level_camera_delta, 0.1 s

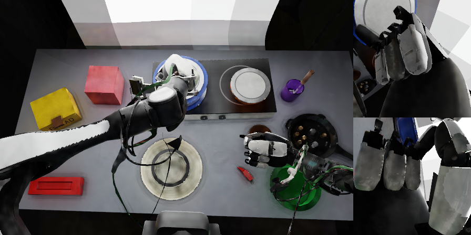R 168 691 190, -58 -69 43, 50 -72 -47, 0, tips 44 84 62, 45 58 67, 26 75 5, 39 74 -10, 51 73 -28. L -40 680 319, -7 99 -14, 30 15 94, 7, tips 20 -88 74, 20 -54 74, 18 -73 13, 35 -73 3, 51 -72 -7. Camera 870, -3 93 36, 100 4 0

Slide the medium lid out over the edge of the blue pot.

R500500500t500500500i500500500 L507496526499506498493t500503499i500498499
